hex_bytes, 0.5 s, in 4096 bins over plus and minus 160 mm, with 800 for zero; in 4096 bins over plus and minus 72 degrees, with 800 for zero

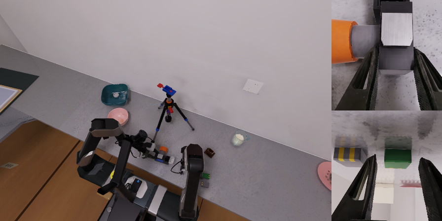R 228 1129 329, 60 79 -14, 24 0 97, 40. L -56 1096 436, 78 57 -27, -33 0 -95, 32. Camera 1152, 0 81 59, 100 0 0

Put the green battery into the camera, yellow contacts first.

7F47FA8817FA7FF7EF8D1800800800800800800FFF
